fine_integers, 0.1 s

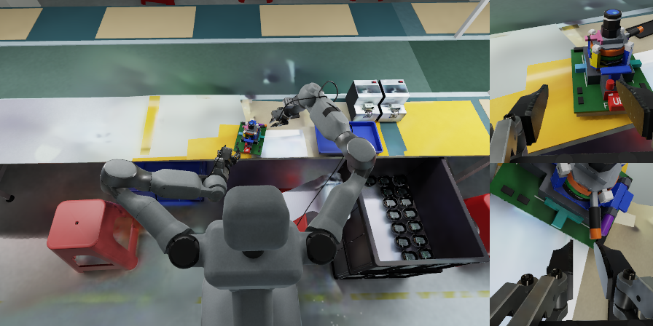R 666 -128 137, 17 45 -88, 93 23 30, 22. L 521 77 150, 87 -20 -44, -23 -97 0, 60. Camera -160 26 1257, 47 -1 -88, -2 -100 0
66595,-12802,13731,-17286,-23533,-7232,2173,52097,7681,15039,25535,-2960,15874,6002

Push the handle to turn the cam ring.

67688,-12670,13317,-18014,-22132,-7160,2170,52101,7698,15039,25529,-2963,15870,6032
